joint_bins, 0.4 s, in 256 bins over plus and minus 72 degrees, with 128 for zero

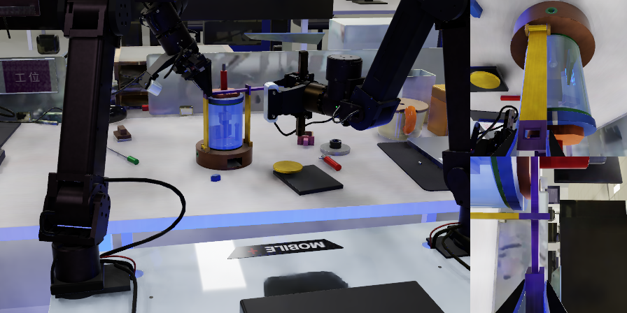R joints 26 100 35 67 -6 -91, 414 -83 153, 85 53 0, 0 0 100, 13. L joints -24 112 109 -66 23 -126, 391 62 162, 9 -50 -86, 99 17 1, 20. Camera -726 238 437, 92 -19 -35, -20 -98 1

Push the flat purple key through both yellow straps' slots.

132 128 129 127 134 127 0 128 128 128 128 128 128 51
